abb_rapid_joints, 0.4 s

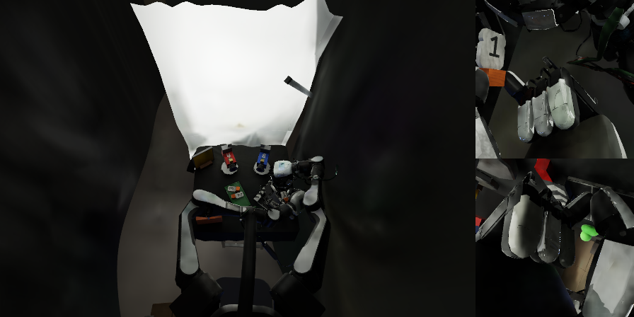R joints -37 -101 158 -82 98 11, 467 -177 15, -61 22 -76, -30 -95 -4, 0, tips 35 81 60, 34 58 66, 21 72 4, 37 72 -9, 51 70 -22. L joints 22 -115 66 97 39 15, 371 -198 61, 20 10 -98, 32 -95 -4, 19, tips 28 -94 80, 26 -49 82, 14 -73 20, 29 -74 7, 44 -78 -6. Camera -118 18 1182, 54 2 -84, 1 -100 -1
T_ROB_R: MoveAbsJ [-36.9,-101.1,157.7,-81.6,98.5,10.9], vmax, fine, tool0;
T_ROB_R: g_MoveTo 0.0;
T_ROB_R: Set_thumb [34.5,80.6,60.3];
T_ROB_R: Set_index [34.0,57.5,66.2];
T_ROB_R: Set_middle [20.5,71.5,4.3];
T_ROB_R: Set_ring [37.2,71.7,-9.2];
T_ROB_R: Set_little [51.5,70.3,-22.4];
T_ROB_L: MoveAbsJ [21.7,-114.5,66.0,96.8,38.6,15.1], vmax, fine, tool0;
T_ROB_L: g_MoveTo 19.4;
T_ROB_L: Set_thumb [27.6,-94.5,80.2];
T_ROB_L: Set_index [26.2,-48.6,82.1];
T_ROB_L: Set_middle [13.8,-73.0,20.4];
T_ROB_L: Set_ring [29.3,-73.6,7.5];
T_ROB_L: Set_little [44.1,-77.8,-5.6];

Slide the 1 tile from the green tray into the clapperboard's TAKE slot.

T_ROB_R: MoveAbsJ [-37.4,-102.0,157.8,-82.8,97.3,10.2], vmax, fine, tool0;
T_ROB_R: Set_thumb [34.5,81.1,60.5];
T_ROB_R: Set_index [34.0,57.9,66.1];
T_ROB_R: Set_middle [20.5,71.5,4.2];
T_ROB_L: MoveAbsJ [21.3,-134.5,84.6,96.2,57.2,9.9], vmax, fine, tool0;
T_ROB_L: g_MoveTo 0.0;
T_ROB_L: Set_thumb [27.6,-94.8,80.3];
